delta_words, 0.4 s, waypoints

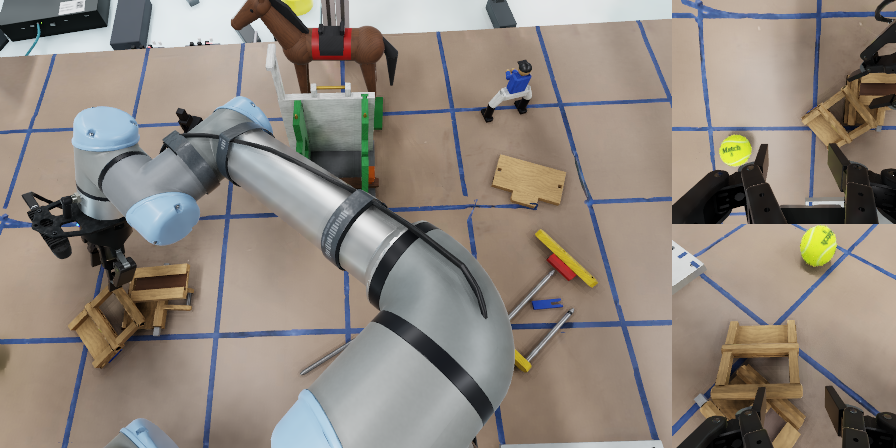R -438 702 226, -39 85 -36, -68 0 74, 55. L -560 563 177, 1 100 0, 100 -1 3, 56. Camera 791, -5 91 40, 100 5 0

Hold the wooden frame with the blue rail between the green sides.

R left 7 down 3 near 5 tipaway 0 open 1 L right 0 open 1
